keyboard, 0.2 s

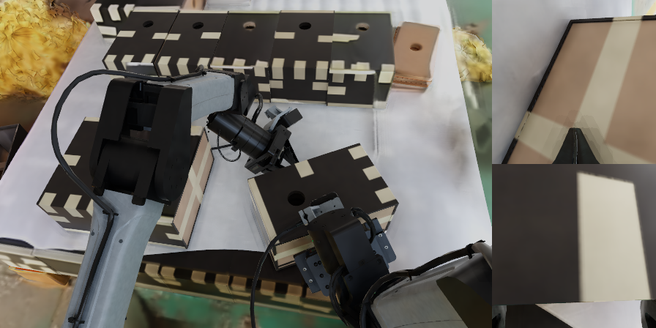R 86 594 256, -1 72 69, 92 -27 28, 89. L 34 598 404, 75 58 -32, 51 -82 -28, 0. Camera 659, -9 81 58, 99 11 0

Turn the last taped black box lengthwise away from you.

R> d1 r1 s2 L> r2
